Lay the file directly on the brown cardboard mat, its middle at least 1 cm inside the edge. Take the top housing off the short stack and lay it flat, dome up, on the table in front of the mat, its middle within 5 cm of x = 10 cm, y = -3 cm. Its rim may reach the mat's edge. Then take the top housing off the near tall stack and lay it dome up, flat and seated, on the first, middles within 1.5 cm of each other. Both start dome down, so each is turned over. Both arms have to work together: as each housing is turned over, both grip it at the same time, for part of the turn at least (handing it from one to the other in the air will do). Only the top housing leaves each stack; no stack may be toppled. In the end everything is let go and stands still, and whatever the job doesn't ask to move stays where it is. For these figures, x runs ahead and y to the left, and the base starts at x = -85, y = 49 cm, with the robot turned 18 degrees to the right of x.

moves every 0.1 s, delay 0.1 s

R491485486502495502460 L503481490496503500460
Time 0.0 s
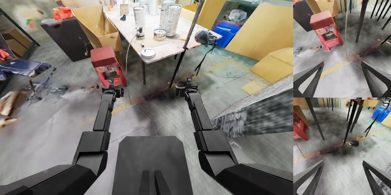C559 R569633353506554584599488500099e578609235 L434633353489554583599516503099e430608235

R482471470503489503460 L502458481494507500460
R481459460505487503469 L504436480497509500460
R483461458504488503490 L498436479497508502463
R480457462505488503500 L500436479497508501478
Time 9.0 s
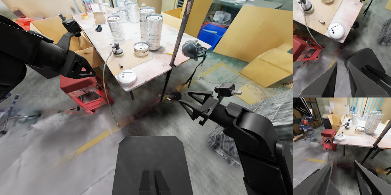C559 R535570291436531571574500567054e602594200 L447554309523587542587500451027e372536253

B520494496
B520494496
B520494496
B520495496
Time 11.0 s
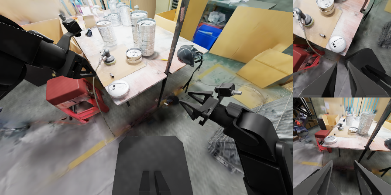C559 R536570293436531570574500568054e604594203 L448554310523587543588500452027e373536254

B520494496
B520494496
B520494496
B520495496
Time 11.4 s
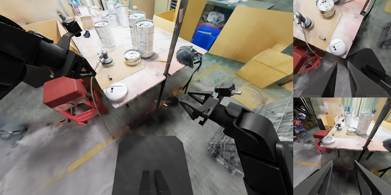C559 R538567290436531571574500567054e605592199 L451552308523587542587500451027e375534253

B520495496
B520495496
B520495496
B520495496
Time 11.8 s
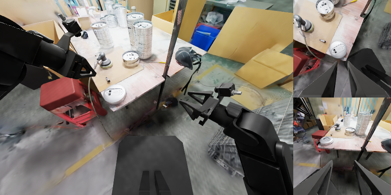C560 R534569293436531571574500567054e601593202 L447553311523587543587500451027e371535255

B521495496
B521495496
B521495496
B520495496
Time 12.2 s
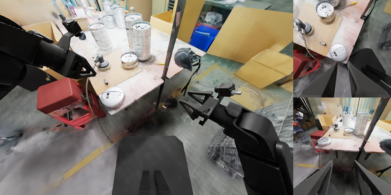C559 R535568294436531571574500567054e603592203 L448552311523587543587500451027e372534256

B520495496
B520494497
B520494496
B520494496
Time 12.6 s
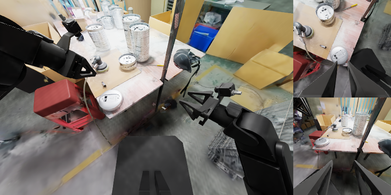C559 R535570294435531570573500568054e604594203 L448555310523587543588500453027e373536253

B520495496
B520495496
B520495496
B520495496
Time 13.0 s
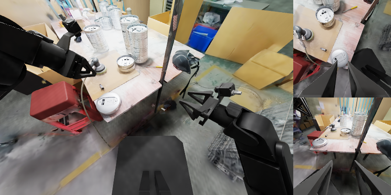C559 R536566291437531571575500567054e603590199 L449551309524587542587500451027e373532254

B520495496
B520495496
B520495496
B521495496
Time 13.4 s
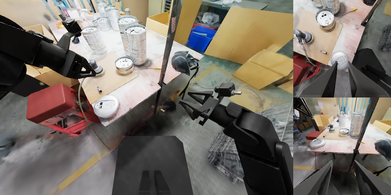C559 R535568294436531571574500567054e603593203 L448553312523587543587500451027e372535256

B521495496
B521495496
B520495496
B520494496
